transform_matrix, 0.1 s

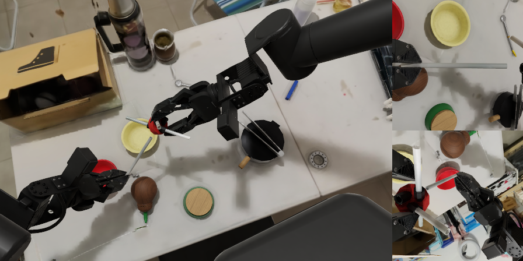R 404 78 248, 3 86 -51, 53 42 74, 48. L 327 217 138, 16 -57 -81, -90 -41 12, 7. Camera 166 63 862, 30 -10 -95, -32 -95 0
right matrix: -0.849 0.527 0.031 0.404 0.294 0.423 0.857 0.078 0.438 0.737 -0.514 0.248; gripper: 0.048
left matrix: 0.399 -0.904 0.156 0.327 -0.711 -0.412 -0.570 0.217 0.579 0.117 -0.807 0.138; gripper: 0.007

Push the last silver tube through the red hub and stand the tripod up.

right matrix: -0.849 0.527 0.031 0.404 0.294 0.424 0.857 0.078 0.438 0.737 -0.515 0.248; gripper: 0.002
left matrix: 0.386 -0.909 0.157 0.331 -0.715 -0.402 -0.572 0.211 0.583 0.109 -0.805 0.143; gripper: 0.000
